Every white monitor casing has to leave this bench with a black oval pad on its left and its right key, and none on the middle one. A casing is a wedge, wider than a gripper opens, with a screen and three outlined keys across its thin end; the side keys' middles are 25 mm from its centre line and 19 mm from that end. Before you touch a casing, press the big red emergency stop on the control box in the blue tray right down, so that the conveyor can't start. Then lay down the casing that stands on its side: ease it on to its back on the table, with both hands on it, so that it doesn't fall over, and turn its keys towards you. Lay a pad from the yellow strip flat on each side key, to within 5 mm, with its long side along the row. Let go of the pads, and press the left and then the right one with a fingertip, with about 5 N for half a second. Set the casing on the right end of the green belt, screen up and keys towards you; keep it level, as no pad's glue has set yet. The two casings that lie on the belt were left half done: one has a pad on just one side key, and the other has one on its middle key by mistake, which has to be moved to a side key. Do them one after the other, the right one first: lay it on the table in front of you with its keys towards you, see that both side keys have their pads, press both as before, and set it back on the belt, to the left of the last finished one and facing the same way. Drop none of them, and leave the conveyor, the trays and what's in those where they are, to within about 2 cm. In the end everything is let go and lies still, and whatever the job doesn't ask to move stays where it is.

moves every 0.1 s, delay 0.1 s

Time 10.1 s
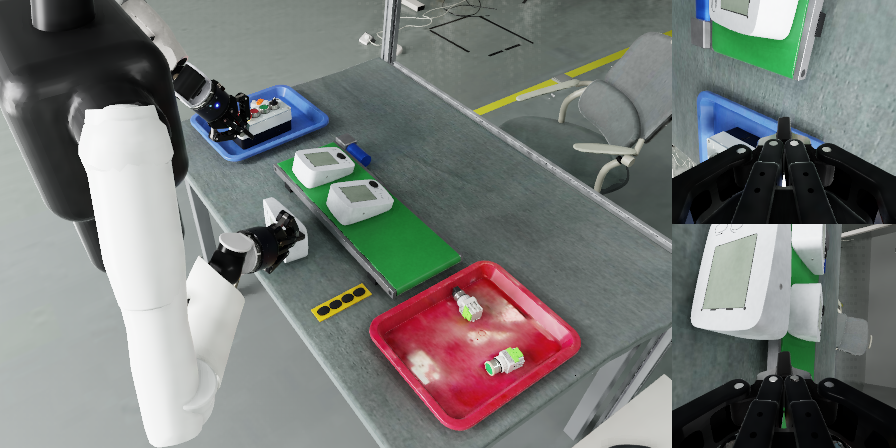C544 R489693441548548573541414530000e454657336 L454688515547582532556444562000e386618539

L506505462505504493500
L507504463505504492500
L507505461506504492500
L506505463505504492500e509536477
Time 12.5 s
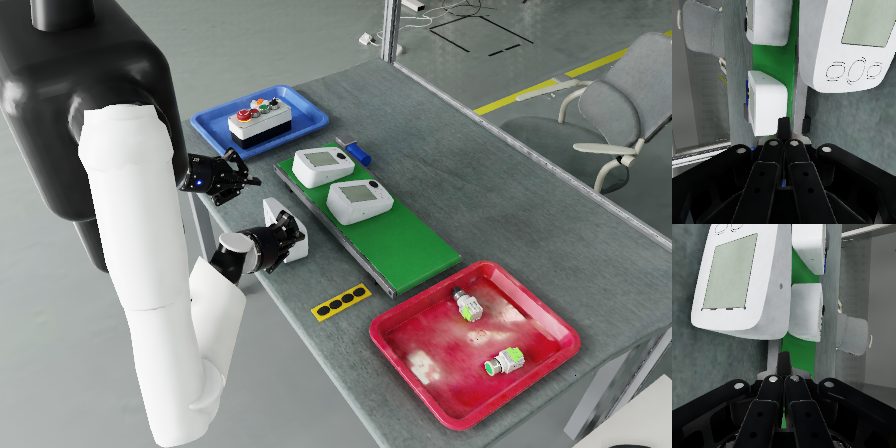C544 R489693441548548573541414530000e456657336 L462690478575551542539415535000e385657508

R500512501 L501512498
R500524502 L502525498
R498529503 L501531497e489510483
R498529503 L500532497e488510480
R497521505 L498526495
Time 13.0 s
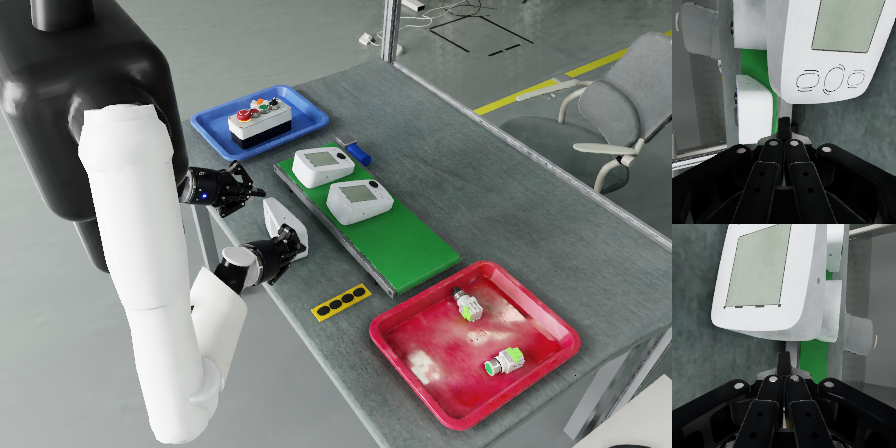C544 R489703441548548573540414530000e455658338 L463700477576550542538414535000e384659505

R497513508 L502516494
R497505508 L505507494
R497501507 L504502494
R497499506e506501505 L503500496
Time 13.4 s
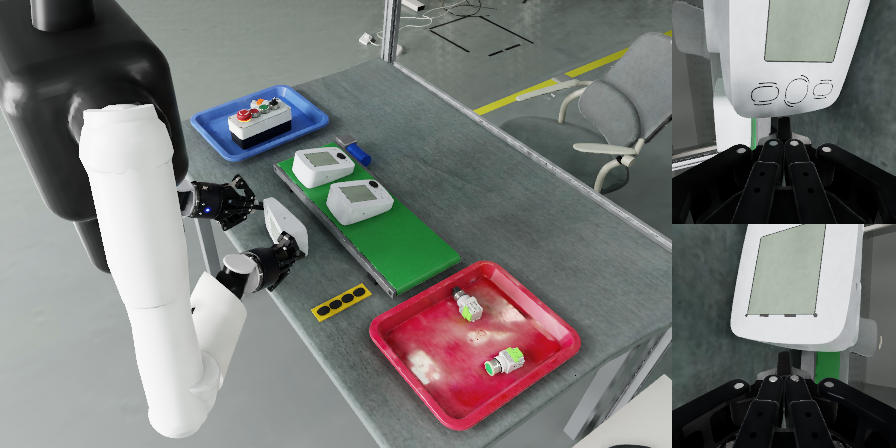C544 R488708443548549573541414531000e454660341 L464706475575551542539415535000e384661500

R497499506e508501504 L502500497e495503492
R498498506 L503500497e495504492
R497498506 L502500494
R495497506 L503497493
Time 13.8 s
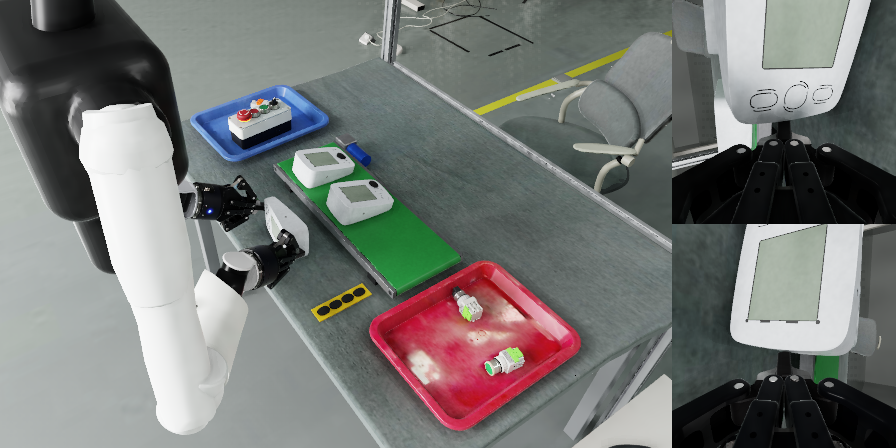C544 R488708444549548572540414530000e456660342 L465706475574551543538414535000e383662498

R494495507 L503496493
R494492506500499502500 L503494493
R493489507500499504500 L503491494497501501500
R494490507497499508500 L503493494493501505500
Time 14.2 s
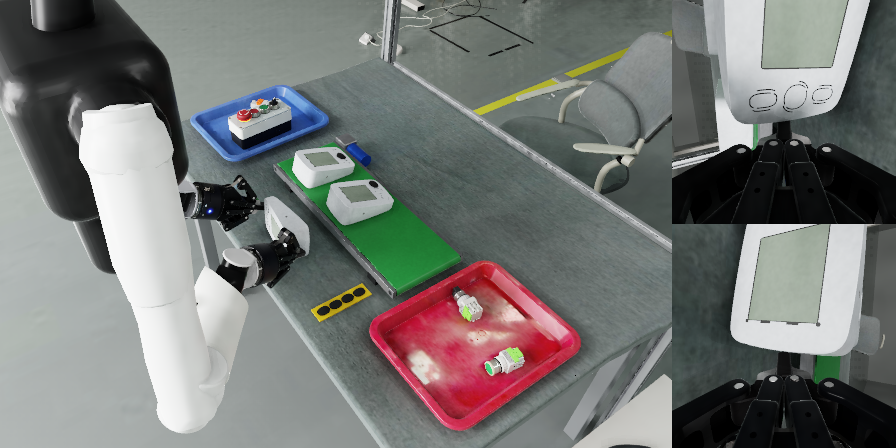C544 R489708444549551570542415532000e456660343 L465705475573552543540415535000e383662498

R493492506494498511500 L504496494490502509500e498500500
R494491507494498512500 L505496495489502510500e499500500
R494491507494499513500 L502497493488501510500
R495491508494499513500 L503496495489501510500
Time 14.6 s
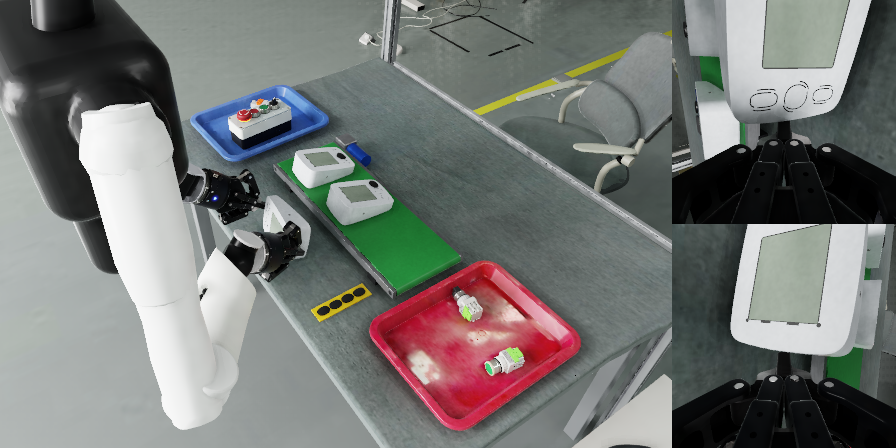C544 R488708443540567563554427543000e458661344 L465705474564568535552428545000e383662499

R494491509494499513500e519502514 L504496496489501510500
R495491509494499513500e523501516 L504496496489500510500
R496491509494497512500 L504497496489501509500
R496492509494499512500 L505497495489501509500e508501498
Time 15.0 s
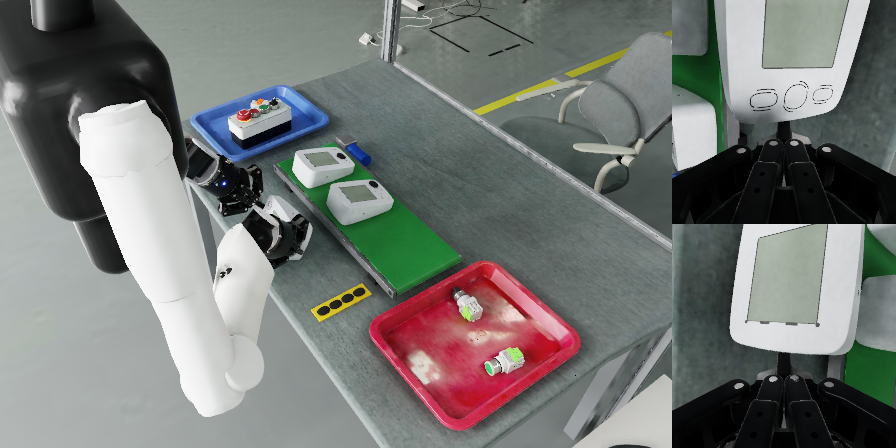C544 R487708443527581552566445551000e465661349 L464706474550583524563446555000e386661501

R495493510493499512500e521500520 L504498496489500510500e509501497
R495495509493499513500e532495519 L503499494489500510500
R498494508494498512500 L505499494489501510500
R497495508493498512500 L505499494488501510500
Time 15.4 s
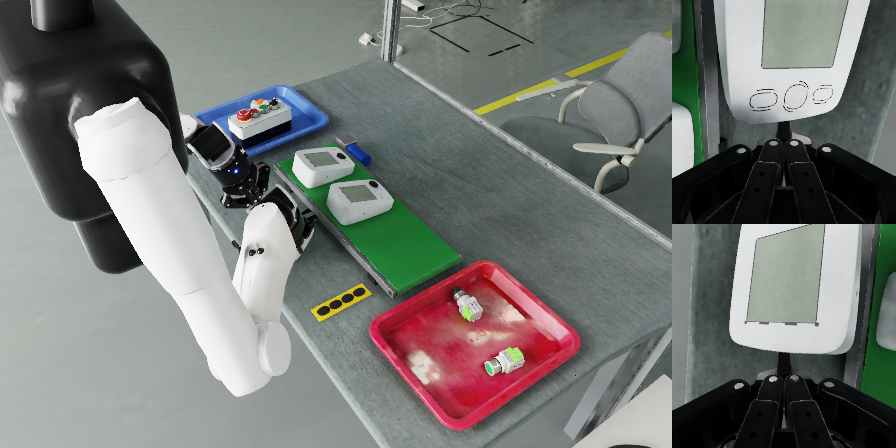C544 R487708443511591539575466557000e473660356 L464707474534593511571466562000e390660502

R496496509493499513500e526492520 L505499495489501510500
R497496509493499512500 L505500495489500510500
R498496508493498512500 L506500494489500510500e521490512
R496497509493498513500e526487520 L504501495489501510500e523487516
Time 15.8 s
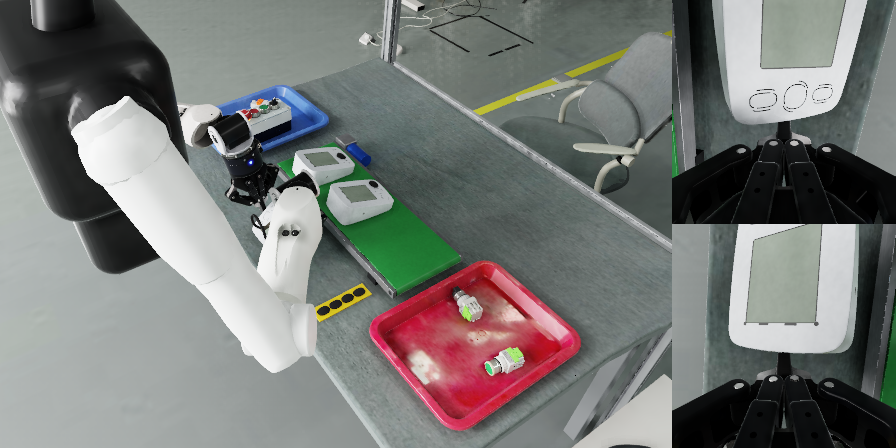C544 R487709442495597525579489560000e482657363 L463708473516599496575490566000e396659504

R495497510494499513500e529483521 L506500498490501509500
R498497509493499512500 L506500496489500509500
R498498508493499513500 L505501494489500510500e522487510
R496499509493499512500 L504502495489500510500e524484512
